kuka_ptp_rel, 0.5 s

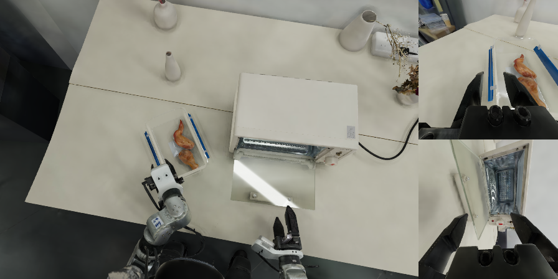R joints 29 -75 5 -51 -15 28 -15, 237 -192 90, 93 20 -32, 34 -10 93, 73. L joints -24 3 -12 -32 -37 50 82, 309 162 69, 73 53 -44, 59 -81 0, 32. Camera 157 -8 928, 28 6 -96, 20 -98 0

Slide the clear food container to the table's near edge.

R: GRIP(71.9)
L: PTP_REL {A1 1.21, A2 0.55, A3 -0.29, A4 0.42, A5 0.74, A6 -1.48, A7 -1.26}
L: GRIP(32.0)
